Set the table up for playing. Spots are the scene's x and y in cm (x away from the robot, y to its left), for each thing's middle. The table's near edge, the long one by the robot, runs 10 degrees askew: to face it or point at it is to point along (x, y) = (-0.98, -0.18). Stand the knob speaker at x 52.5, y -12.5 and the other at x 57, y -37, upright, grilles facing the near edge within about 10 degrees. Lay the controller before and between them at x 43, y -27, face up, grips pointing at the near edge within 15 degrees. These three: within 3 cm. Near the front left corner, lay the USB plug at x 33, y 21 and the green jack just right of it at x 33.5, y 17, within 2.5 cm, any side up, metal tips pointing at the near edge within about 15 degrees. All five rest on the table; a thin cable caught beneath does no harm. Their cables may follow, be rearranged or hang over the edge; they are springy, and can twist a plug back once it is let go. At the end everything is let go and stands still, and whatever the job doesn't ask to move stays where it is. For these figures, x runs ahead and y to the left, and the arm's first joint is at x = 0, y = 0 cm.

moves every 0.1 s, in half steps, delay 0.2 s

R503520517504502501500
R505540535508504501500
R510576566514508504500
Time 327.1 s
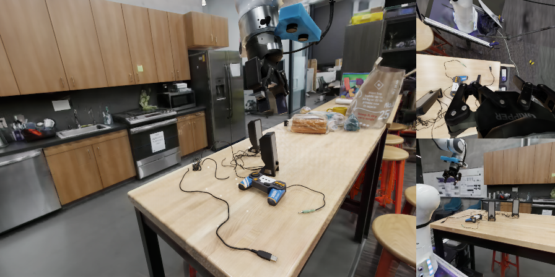C517 R534523356508593464434478428088e624455310

R516602590519510505500
R524620605522510503500
R528626608524510504500
R528626608526510504500
R528624608526510504500
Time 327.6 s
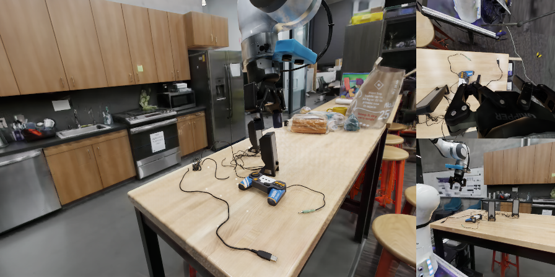C517 R535540370504596473430484431088e623455312

R528622608526510502500
R527622610526510502500
R525622609526512502500
R526622607526512502500
R522604593522512499500
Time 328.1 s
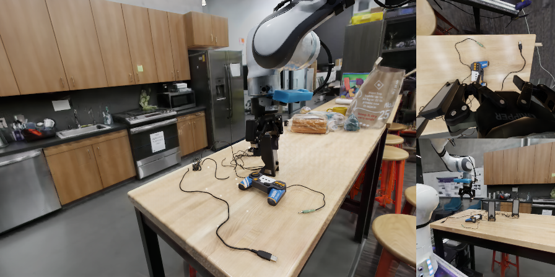C517 R538563390500599489425493435088e618455318

R518588580518512499500
R512554552512510498500
R507526531508506499500
R505506517506504499500
R504496513506502501500
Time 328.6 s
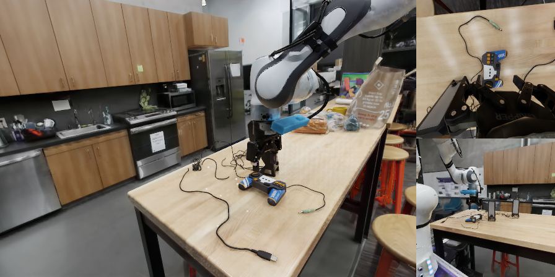C517 R541579402500600497421498438088e612456326

R504494511506502501500
R506494511
R507496507
R508496503
R506498501
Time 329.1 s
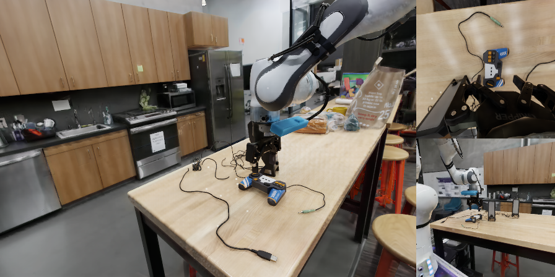C517 R541579404500600499421499439088e612456327

R504498499
R503498496
R503498496
R503498496
hold
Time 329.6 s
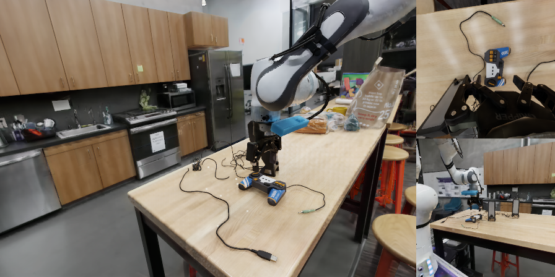C517 R541579404500600500421500439088e612456326

hold
hold
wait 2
R498522500
R496540499
R496566497
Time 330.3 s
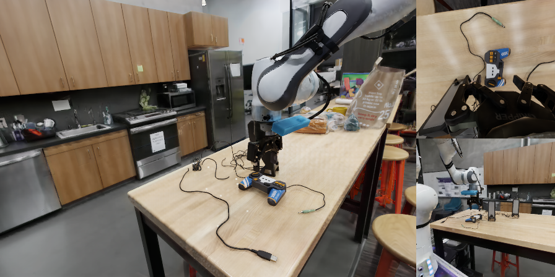C517 R542578404499600500421500439088e612456326

R494584499
R494584501
R493576503
R493558505
R491544507
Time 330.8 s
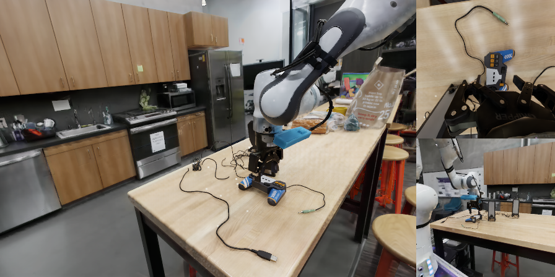C517 R542589403499600501421500439088e609457330

R491532507
R493526507
R493520505498500498460
R493516505498500498460
R493514505498500498460
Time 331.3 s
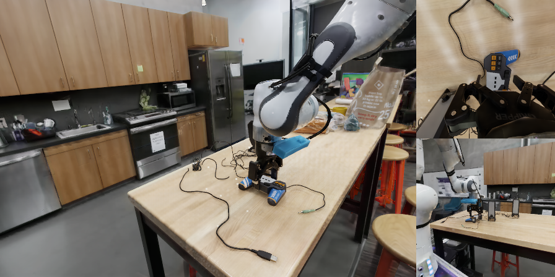C517 R542594403499600500421500439087e607459333

R493512505498500498460
R493512505498500500460
R493510507498500500460
R493510507498500500460
R493510505498500500460
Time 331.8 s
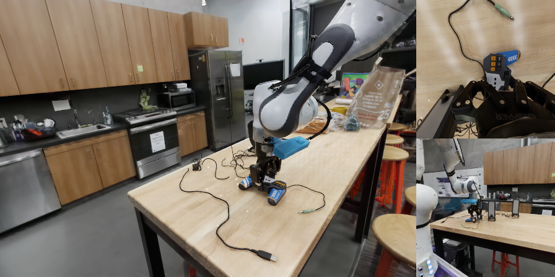C517 R542595403500600500421500439058e606459334

R495510503
R498510500
R500510498
R500510498
R500508498
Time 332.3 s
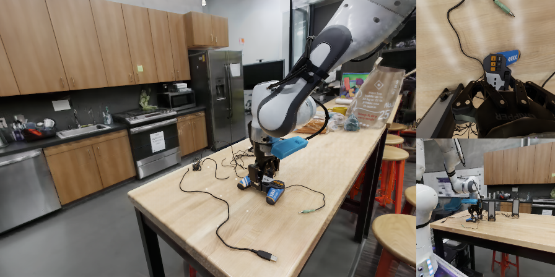C517 R541595404500600500421500439058e606459334

R500508498
R501508496
R503510496
R503492496
R503476496
R503452496
R503430496
R503430496
R503436494
R506448491
R508456489
R508460489
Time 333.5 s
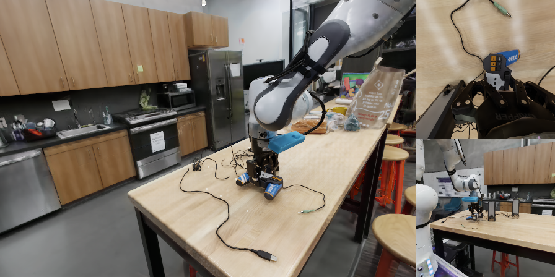C517 R540591405501600499421500439058e607459333

R506462491
R503468492
R503478492
R503492492
R503502494
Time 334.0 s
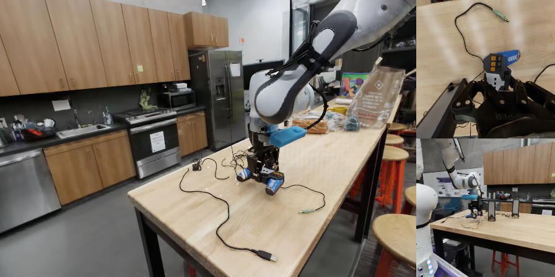C517 R541586404500600500420500439058e609458331

R500506498
R498506502
R495504503
R495504505
R495504505
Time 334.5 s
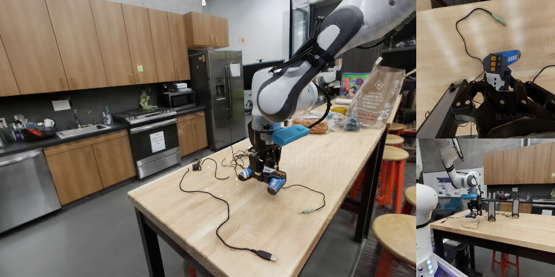C517 R542585403500600499421500439058e610457329

R495504505
R495504505
R495504505
R495504503
R497504504
R497504504
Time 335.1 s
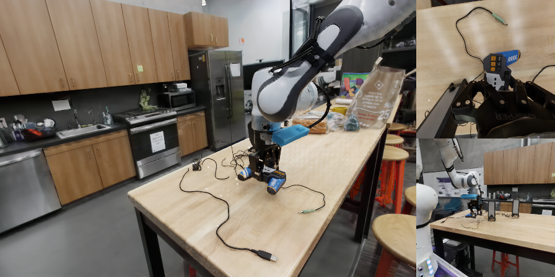C517 R542585403500600500421500439058e610457329

hold
hold
hold
R498498502
R498496502
